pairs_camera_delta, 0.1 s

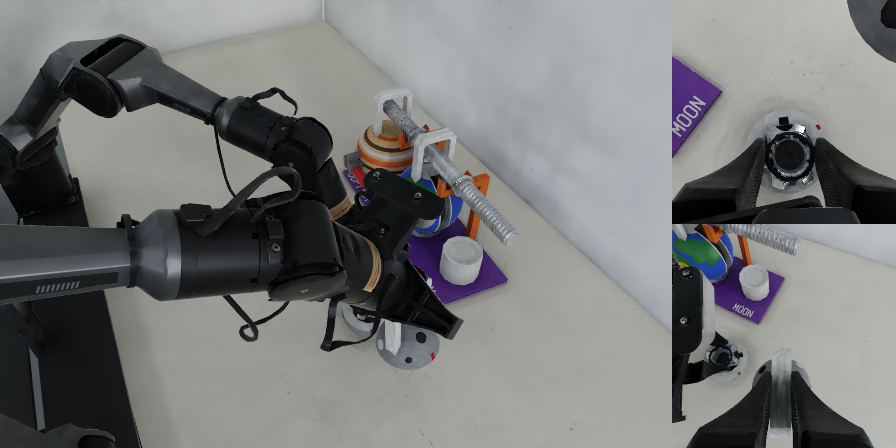R 74 69 576, 46 24 85, 73 45 -52, 14. L 45 95 748, 38 81 44, -55 58 -60, 39. Camera 669, -1 -71 -71

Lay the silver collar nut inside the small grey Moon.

R: position x=+0 y=+0 z=+0 rotation rx=+0.1 ry=+0.0 rz=+0.0 grip=-14 | L: position x=+0 y=+7 z=+5 rotation rx=+0.0 ry=+0.6 rz=+0.0 grip=-39
